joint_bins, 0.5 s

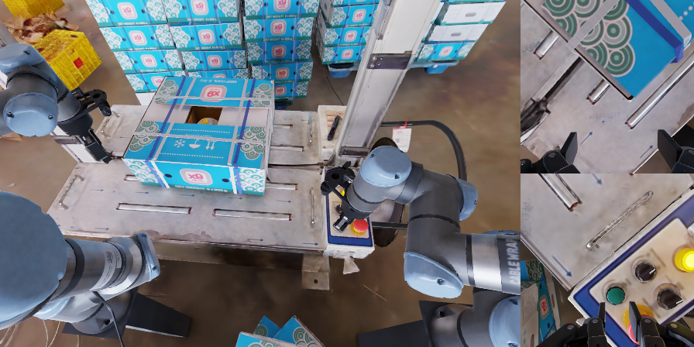R joints -17 -79 -135 -54 85 22, 253 -188 99, 9 0 -100, 76 -64 7, 30. L joints -60 -71 -123 -73 89 76, 375 534 205, 5 0 -100, -72 -69 -3, 88. Camera -78 1 789, 57 8 -82, 9 -100 -3

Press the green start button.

129 133 132 119 128 128 255 130 131 131 123 128 130 255
